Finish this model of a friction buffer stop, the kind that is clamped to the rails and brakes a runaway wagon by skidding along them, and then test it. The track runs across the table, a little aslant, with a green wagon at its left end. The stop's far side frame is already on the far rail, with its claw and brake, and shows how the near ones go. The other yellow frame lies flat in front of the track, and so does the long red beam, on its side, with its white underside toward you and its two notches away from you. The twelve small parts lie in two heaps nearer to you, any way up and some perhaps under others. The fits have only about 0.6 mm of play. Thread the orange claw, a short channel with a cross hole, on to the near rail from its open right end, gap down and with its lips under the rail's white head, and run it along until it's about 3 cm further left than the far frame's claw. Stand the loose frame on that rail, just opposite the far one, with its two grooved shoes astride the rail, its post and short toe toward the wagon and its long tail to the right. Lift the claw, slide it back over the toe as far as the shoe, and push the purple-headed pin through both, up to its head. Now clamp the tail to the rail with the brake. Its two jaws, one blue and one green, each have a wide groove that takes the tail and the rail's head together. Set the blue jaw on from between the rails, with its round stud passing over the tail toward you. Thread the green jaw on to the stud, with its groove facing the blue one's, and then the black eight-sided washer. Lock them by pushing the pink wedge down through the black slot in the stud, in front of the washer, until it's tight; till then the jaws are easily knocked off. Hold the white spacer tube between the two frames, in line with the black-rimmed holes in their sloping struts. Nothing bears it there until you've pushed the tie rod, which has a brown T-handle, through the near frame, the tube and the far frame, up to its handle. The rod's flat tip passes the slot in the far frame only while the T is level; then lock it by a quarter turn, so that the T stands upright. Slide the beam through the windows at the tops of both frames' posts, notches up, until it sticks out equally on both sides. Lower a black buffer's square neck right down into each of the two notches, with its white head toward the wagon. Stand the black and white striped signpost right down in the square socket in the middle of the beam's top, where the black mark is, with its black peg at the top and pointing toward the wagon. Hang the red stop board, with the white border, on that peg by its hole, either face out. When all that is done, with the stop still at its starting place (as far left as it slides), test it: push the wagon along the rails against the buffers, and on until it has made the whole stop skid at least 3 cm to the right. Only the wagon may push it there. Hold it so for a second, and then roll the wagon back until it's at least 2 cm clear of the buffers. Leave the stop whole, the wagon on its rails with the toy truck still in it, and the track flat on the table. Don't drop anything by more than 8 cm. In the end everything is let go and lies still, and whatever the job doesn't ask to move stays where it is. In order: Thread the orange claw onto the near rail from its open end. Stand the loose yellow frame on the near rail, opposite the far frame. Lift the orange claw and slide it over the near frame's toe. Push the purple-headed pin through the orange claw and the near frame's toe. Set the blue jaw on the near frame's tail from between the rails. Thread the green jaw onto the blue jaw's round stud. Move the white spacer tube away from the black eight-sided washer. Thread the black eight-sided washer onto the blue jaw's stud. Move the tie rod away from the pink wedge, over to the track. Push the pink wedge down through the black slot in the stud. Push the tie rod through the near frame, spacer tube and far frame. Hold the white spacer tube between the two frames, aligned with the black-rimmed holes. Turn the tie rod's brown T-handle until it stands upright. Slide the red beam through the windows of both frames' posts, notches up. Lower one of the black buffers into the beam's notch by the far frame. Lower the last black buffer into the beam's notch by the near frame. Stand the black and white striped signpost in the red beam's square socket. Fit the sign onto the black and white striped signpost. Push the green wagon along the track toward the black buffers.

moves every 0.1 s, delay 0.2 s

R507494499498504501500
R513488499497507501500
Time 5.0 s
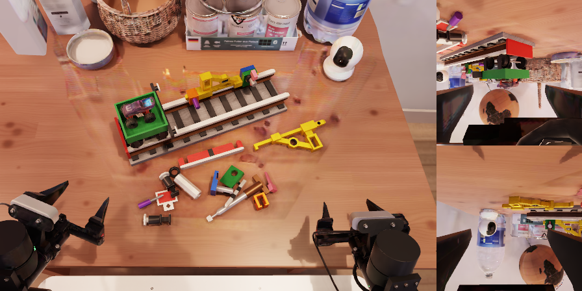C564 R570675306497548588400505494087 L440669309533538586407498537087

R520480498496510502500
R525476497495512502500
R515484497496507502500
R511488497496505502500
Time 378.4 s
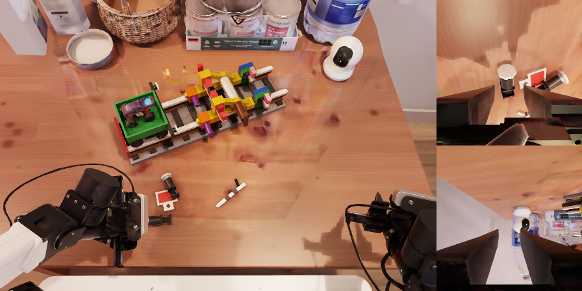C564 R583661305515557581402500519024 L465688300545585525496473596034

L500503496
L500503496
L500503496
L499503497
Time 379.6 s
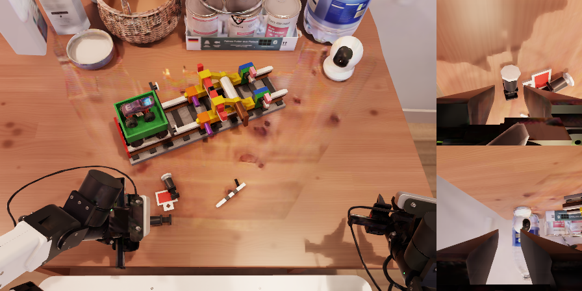C564 R584661304515557581402500519024 L466690299546586524496475597034

L505509504501501500500
L505509506
L505507506
L505506506
L505507505
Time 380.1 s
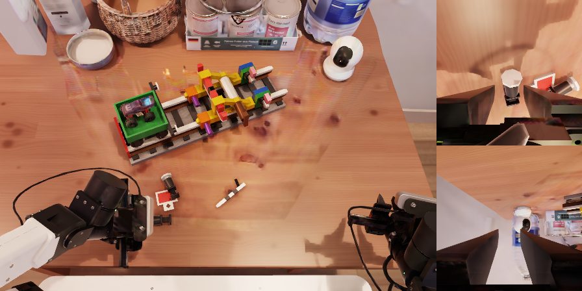C564 R584661304515557581402500519024 L467693300546586523497476597034

L503504504501499500473
L501501503501499500473
L500499503501499501486
L499500502501499501490
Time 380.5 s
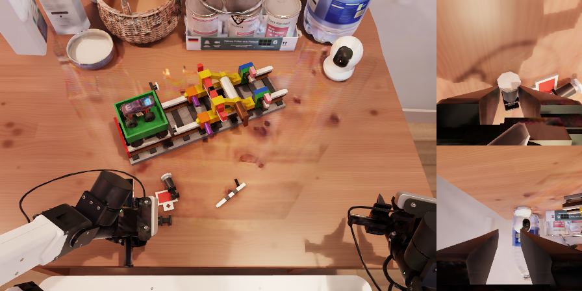C564 R584661304515557581402500519024 L469695301546586523497475597020

L499500502501499501490
L499500502501499501490
L499493501
L499485501
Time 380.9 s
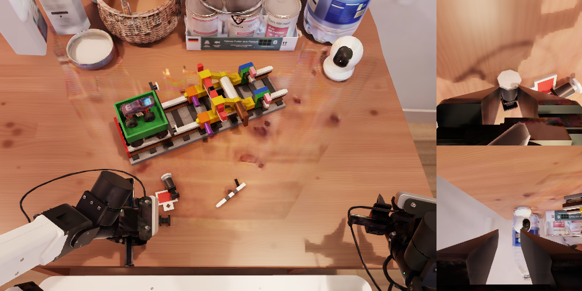C564 R584661304515557581402500519024 L469695301546586524497475597019

L500479501
L499478500
L499483499
L500487498
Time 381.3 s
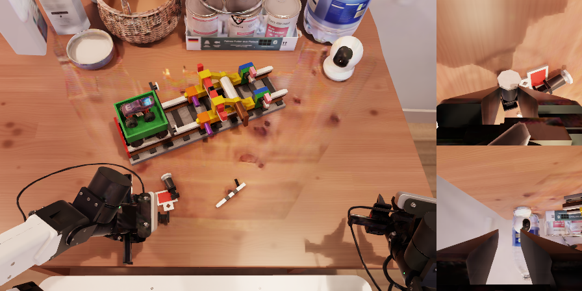C564 R584661304515557581402500519024 L469690301545586525496474596019

L500493498
L501497499
hold
L501498501
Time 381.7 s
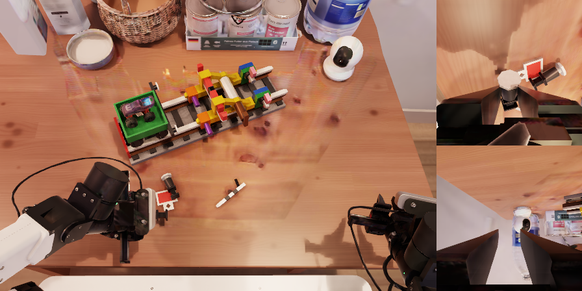C564 R584661304515557581402500519024 L468686301545586524496475597019

L501498501
L502498500
L501499500
hold
L501490505
L502481510
L504471521500498500490
L505467528499497501490
L506466536499496501490
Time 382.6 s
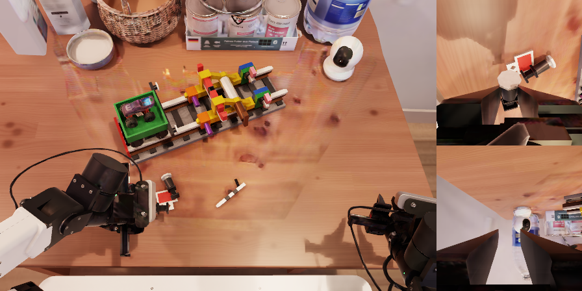C564 R584661304515557581402500519024 L469680305545585525496474596019

L507468538499495501490
L507471541499494501490
L507474543499493502490
L506481540498493502490
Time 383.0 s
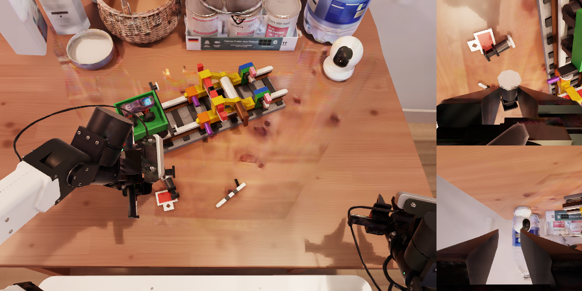C564 R584661304515557581402500519024 L473666320544585528490473596019

L505487535498494501490
L504490532499494501490
L504491533499494501490
L505493534499494501490
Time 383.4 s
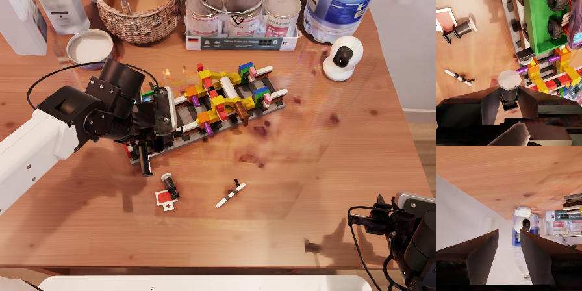C564 R584661304515557581402500519024 L477658336541586531484473595019

L504495534499494501490
L505498535499494502490
L505500536499494502490
L505502535499494501490
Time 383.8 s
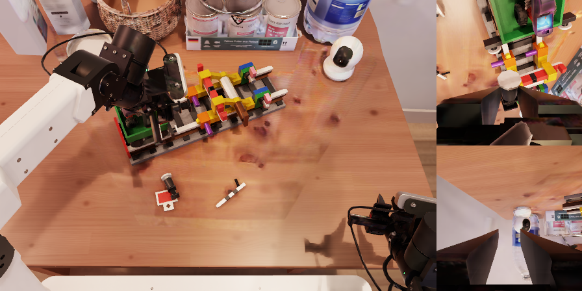C564 R584661304515557581402500519024 L481654349539586534478473594019

L504504535499493501490
L504507536499493501490
L505510535499494501490
L504515534499494501490
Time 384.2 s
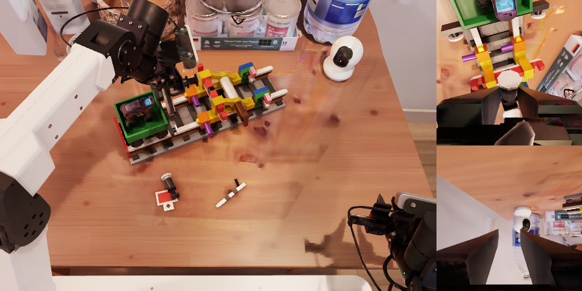C564 R584661304515557581402500519024 L484653364537585537472472592019

L504518531499494501490
L503519527498494501490
L501514518498496501490
L499514513498497501490
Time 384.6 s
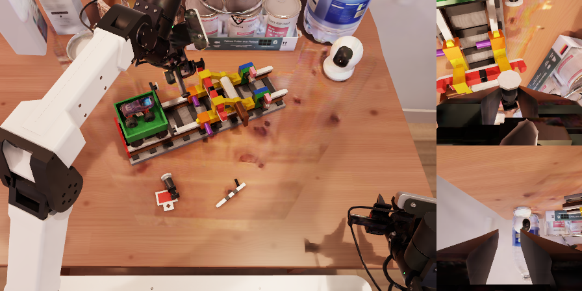C564 R584661304515557581402500519024 L487657377534585539467472590019

L500515511
L500517511
L500515509
L499513508
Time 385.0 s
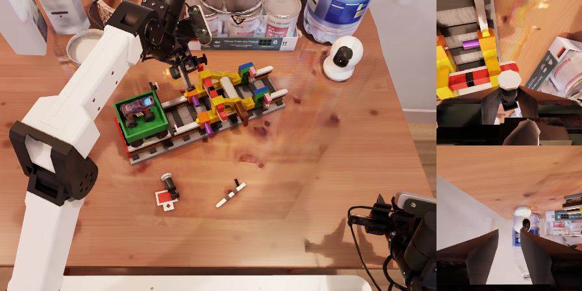C564 R584661304515557581402500519024 L488661382534586539465473590019

L499510505
L499511504
L499512503
L499513504
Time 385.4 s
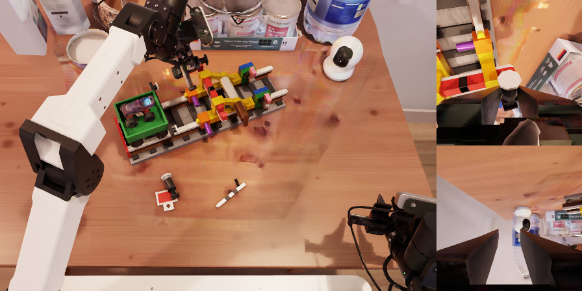C564 R584661304515557581402500519024 L489664384533586539465473589019

L499513504
L498510504
L498508503
L499507502
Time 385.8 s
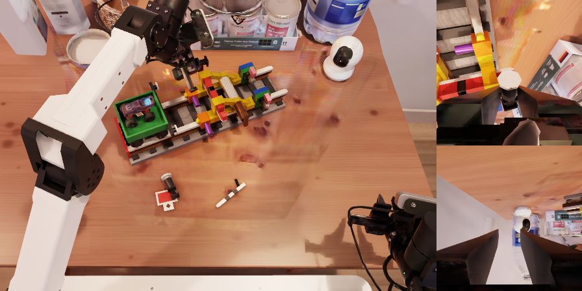C564 R584661304515557581402500519024 L489666385533586539465473589019

L499507501
L499506501
L499506501
L499505501
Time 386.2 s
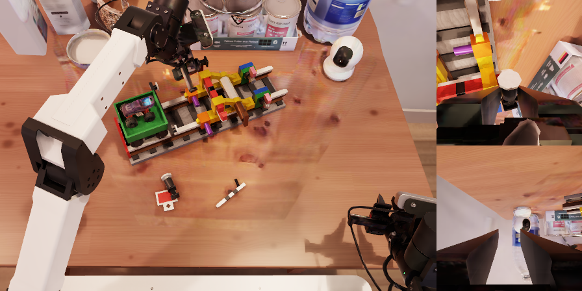C564 R584661304515557581402500519024 L489666385533586539464473589019

L499504501
L500502501
hold
hold
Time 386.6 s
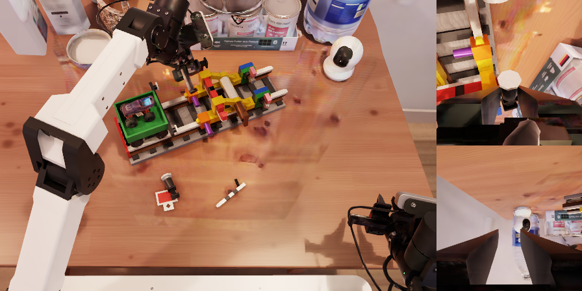C564 R584661304515557581402500519024 L488668385532586539464473589019

hold
hold
L500503499
L500506499
L500504500
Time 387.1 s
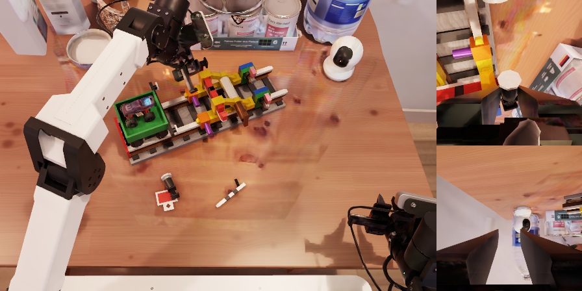C564 R584661304515557581402500519024 L488668385532586539464473589019

L500501501
L500502501
L500503500
L499504500
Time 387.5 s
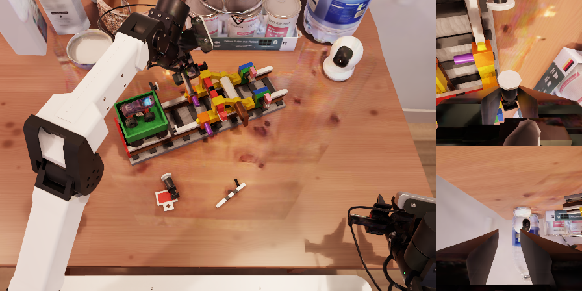C564 R584661304515557581402500519024 L488671385532587538464474590019

hold
hold
L499498500
L499498500
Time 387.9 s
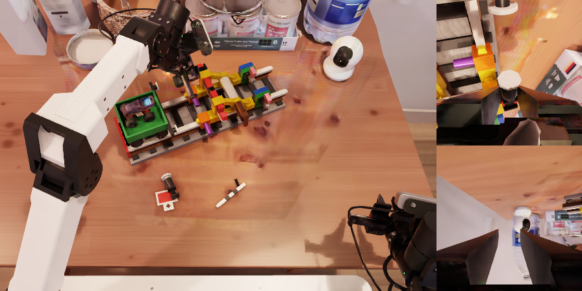C564 R584661304515557581402500519024 L488673385532587538464474589019

L500498500
L500498500
hold
hold
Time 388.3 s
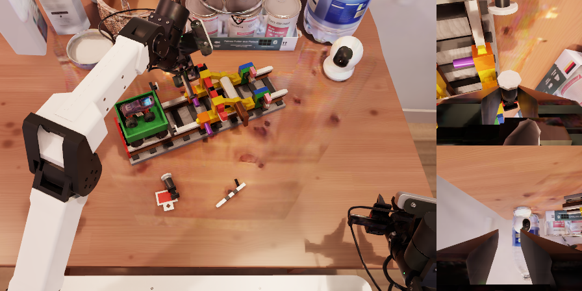C564 R584661304515557581402500519024 L488673385532586539464473589019

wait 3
L500503499
L501506499
L501506499
L501508499
L501508499
L501509498
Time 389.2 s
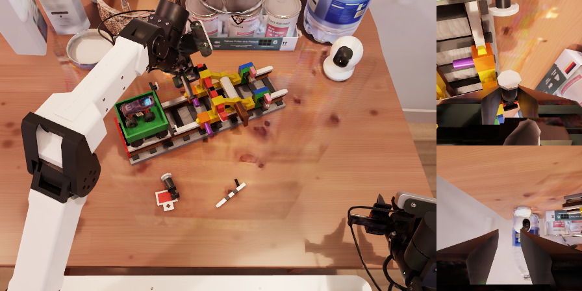C564 R584661304515557581402500519024 L488673385532586539464473589019

L501510498
L501507499
L501505499
L501505498
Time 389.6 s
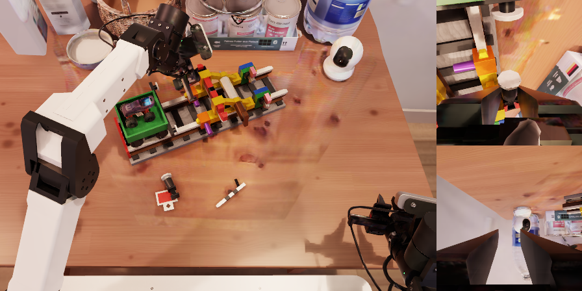C564 R584661304515557581402500519024 L488675385533586540464473589019

L501505499
L501505499
L501505498
L500504499
L500504499
L500503499
L499503500
L499503499
L499503499
L500503499
L500502499
L499502499
L499502500
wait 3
L499501501
L498500502
L498500502
hold
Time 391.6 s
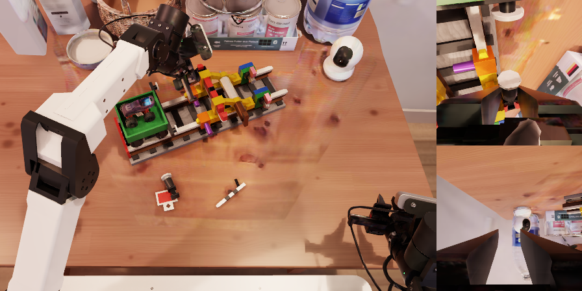C564 R584661304515557581402500519024 L488675385533586540464473589019

hold
hold
L500500501500500500514
L499500501500500500509
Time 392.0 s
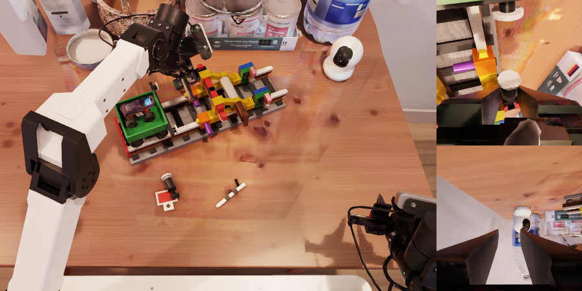C564 R584661304515557581402500519024 L488675385533586539464473589019

L500497501501500499505
L503489502503500498500
L503490502503500498500
L503493501
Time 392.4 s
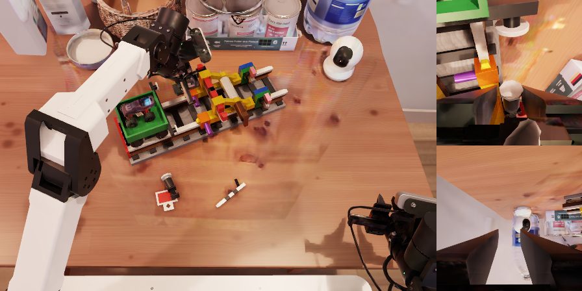C564 R584661304515557581402500519024 L487678384531587538463474589028

L502497500
L501498500
L499492496
L497487492499501500500
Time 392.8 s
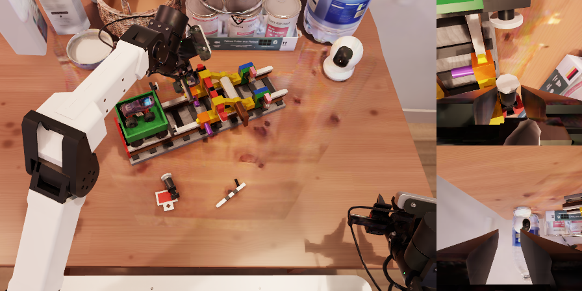C564 R584661304515557581402500519024 L487677385532586539463473589028

L495482490
L494482490
L494477485499502502500
L494474479499505503500
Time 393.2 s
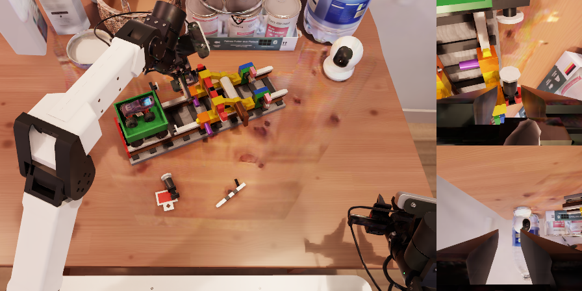C564 R584661304515557581402500519024 L487671382532586539463474589028

L495477475498510507500
L495483474497515511500
L495493472495518513500
L495497472495519513500
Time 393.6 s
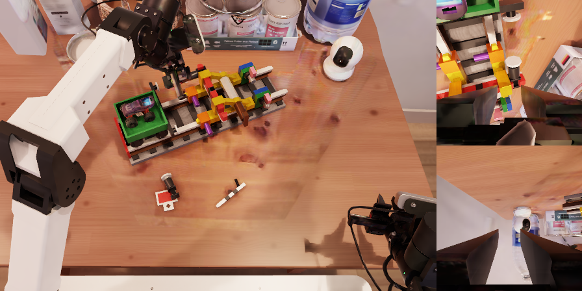C564 R584661304515557581402500519024 L484661376531588536472473592028

L494501473495519513504
L495503473495519513500
L495505473495519512500
L495506473495520512500
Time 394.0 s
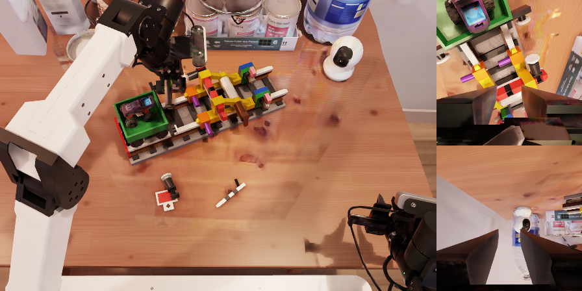C564 R584661304515557581402500519024 L483658366525593525497475597030

L495506473495520511500
L495506472494520511500
L495508472494520510500
L495510472494520510500
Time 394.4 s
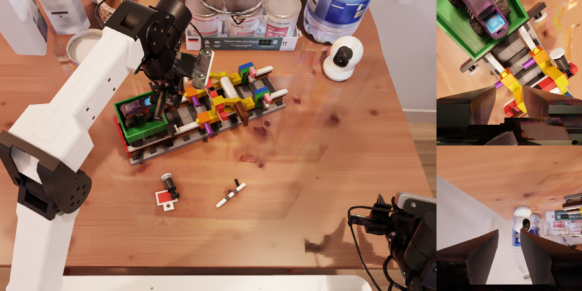C564 R584661304515557581402500519024 L482660357518597514524482595031

L495511473494521510500
L495511473494521509500
L495513473493521509500
L495514474493520508500
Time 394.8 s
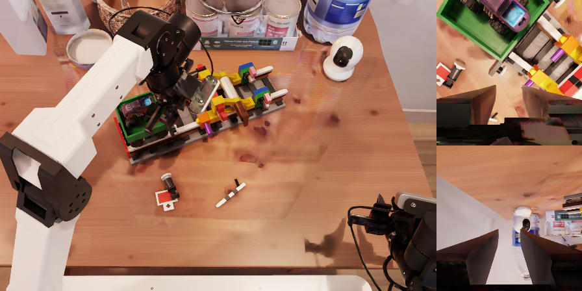C564 R584661304515557581402500519024 L481663347509600504549492587031

L494516474493520508500
L494516475493521508500
L495518476493521507500
L495520476492521507500
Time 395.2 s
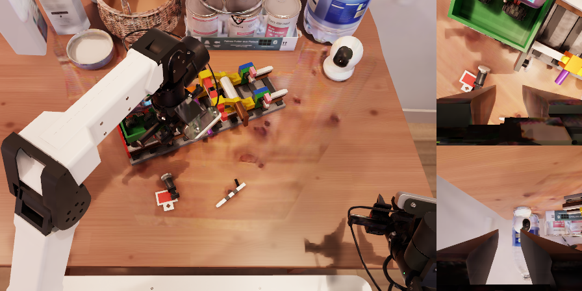C564 R584661304515557581402500519024 L480669338499600494569504573031

L494523477492521506500
L495522479492519506500
L496515486495513504500
L496514489496508503500
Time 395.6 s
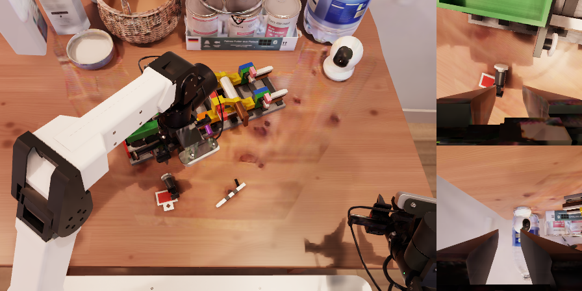C564 R584661304515557581402500519024 L479677329489599486584516552031

L495515490497506503500
L495513491498505502500
L495510493498504502500
L496508494498503501500
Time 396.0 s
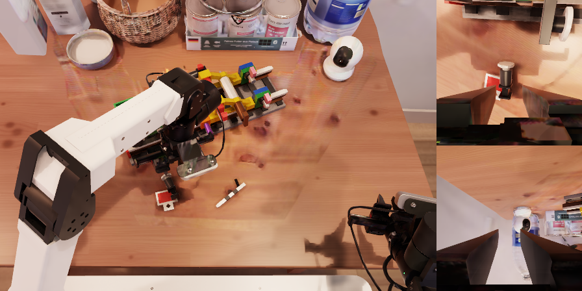C564 R584661304515557581402500519024 L478683325485598483588520543031

L497505495499502501500
L497505495
L497505495
L496506495
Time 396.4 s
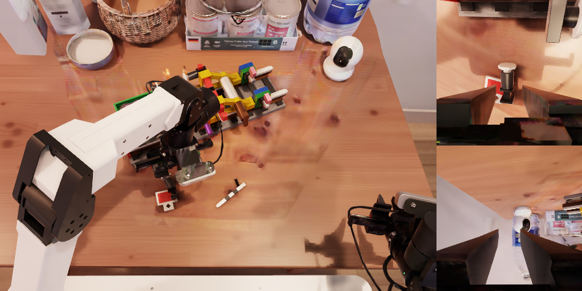C564 R584661304515557581402500519024 L477686324485597483589521541031

L496506496
L497504496
L497501496
L497500497
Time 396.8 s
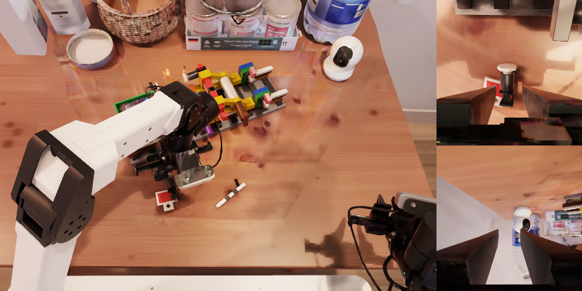C564 R584661304515557581402500519024 L477689323485598484589520541031

L497499497
L496499497
L496499497
L497499497
L498500498
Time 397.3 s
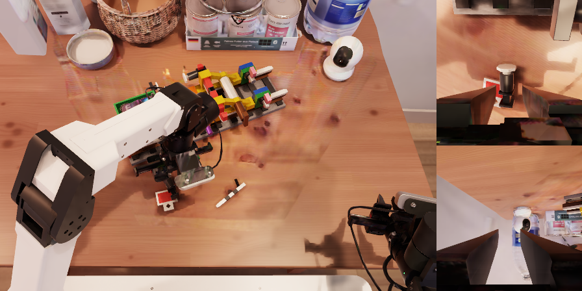C564 R584661304515557581402500519024 L477689323485598484589520541031

L498500499
hold
hold
hold
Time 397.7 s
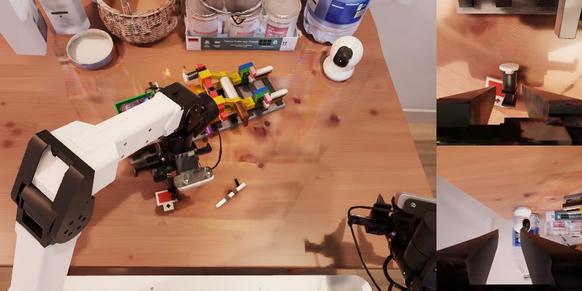C564 R584661304515557581402500519024 L477689323484597483589522540031

hold
L498505500499500501500
L497510500498500502500
L497513500
L498513499
L499512500
L500511501
L500507501501500499476
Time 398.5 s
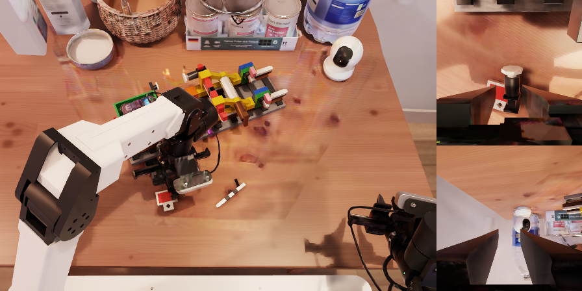C564 R584661304515557581402500519024 L475693322482597481589524539031

L500504502501500499476
L501502502500500500488
L501502502500500500489
L500501502500500500490
